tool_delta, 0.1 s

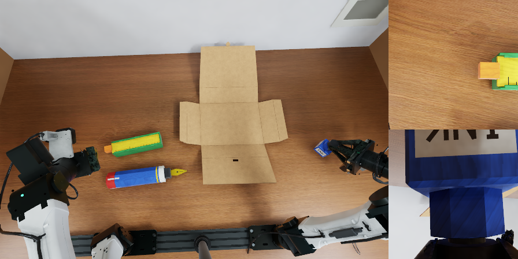R 460 697 219, -53 57 63, -75 3 -66, 25. L -337 626 166, -13 82 56, 97 0 23, 82. Camera 797, -1 93 37, 100 1 0

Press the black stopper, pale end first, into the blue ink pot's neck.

R513505511498499502490 L500500500500500500500
